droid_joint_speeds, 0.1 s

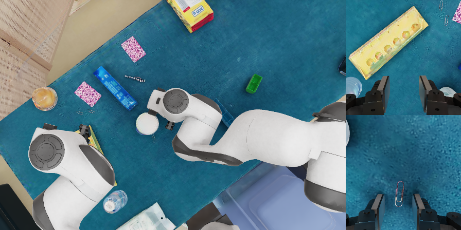R joints 51 32 -13 -119 13 149 -50, 461 111 22, 0 0 -100, 56 -83 0, 30. L joints -22 -6 37 -127 6 125 -73, 505 398 277, 4 4 -100, 64 -77 -1, 32. Camera 362 183 1224, 8 -5 -100, -57 -82 -1

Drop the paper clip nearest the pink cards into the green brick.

[-0.03, 0.01, 0.02, 0.01, 0.02, -0.02, -0.05, 1.00, 0.00, 0.00, 0.00, 0.00, 0.00, 0.00, 0.00, 0.62]
